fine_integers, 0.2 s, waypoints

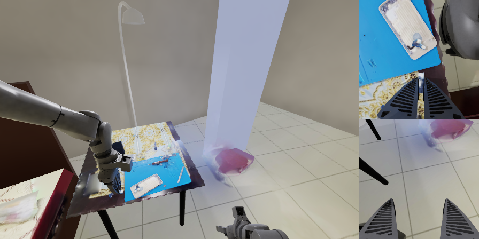R 415 -231 -217, 47 1 -88, -1 -100 -1, 119. L 468 321 14, 0 0 -100, -100 -2 0, 12. Base. Camera 39 26 644, 87 0 -49, 1 -100 0
41454,-23072,-21683,-30379,126,-7644,11897,46758,32090,1441,-22425,21969,-66,1197,0,0,0

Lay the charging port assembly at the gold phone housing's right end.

41452,-23072,-21687,-30383,126,-7631,11897,46640,31902,2281,-22412,22039,-98,774,0,0,-1
